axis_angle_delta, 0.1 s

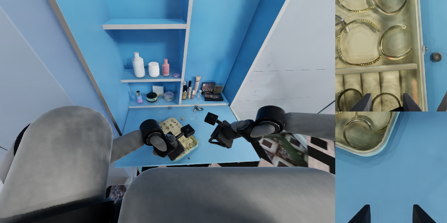R 348 -145 87, 25 38 -89, 84 -54 1, 29. L 314 10 53, 23 -41 -88, -86 -51 1, 20. Base. Camera 62 61 563, 70 0 -72, 0 -100 0

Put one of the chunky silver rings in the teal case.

right position: 0.0 0.1 0.0; rotation: 0.85 -0.47 0.24 0.2; gripper: 2.8
left position: -0.2 0.0 -0.5; rotation: -0.09 -0.98 0.18 0.3; gripper: 0.8
base: 0.0 0.0 0.0
